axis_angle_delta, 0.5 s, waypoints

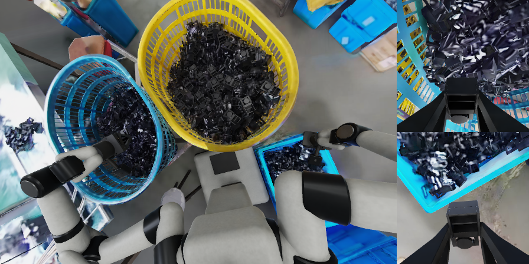R 110 -444 497, -20 -8 -98, 51 85 -17, 31. L 359 297 805, 34 -8 -94, -10 99 -12, 29. Camera 247 -67 1256, 11 18 -98, -29 -94 -20

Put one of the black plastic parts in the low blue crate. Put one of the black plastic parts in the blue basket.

right position: -9.3 3.9 -13.0; rotation: 0.16 -0.96 -0.22 10.5; gripper: 0.0
left position: -1.8 7.9 -8.0; rotation: 0.29 0.53 0.79 13.0; gripper: 0.0
